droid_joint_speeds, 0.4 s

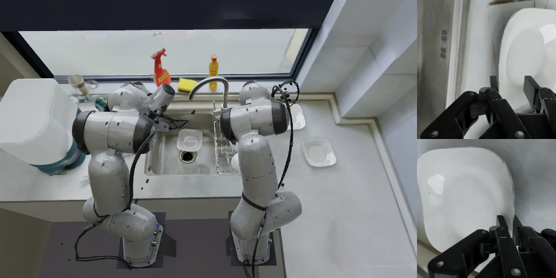R joints 21 40 -32 -114 -29 150 19, 597 -442 245, 2 -56 -83, -2 83 -56, 12. L joints -21 21 15 -127 37 130 -46, 502 300 294, -10 55 -83, -13 82 56, 40. Camera -147 -45 1421, 46 -1 -89, -2 -100 1

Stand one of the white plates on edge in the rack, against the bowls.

[0.03, -0.10, -0.04, -0.04, 0.00, -0.04, -0.05, 1.00, 0.00, 0.00, 0.00, 0.00, 0.00, 0.00, 0.00, 0.55]
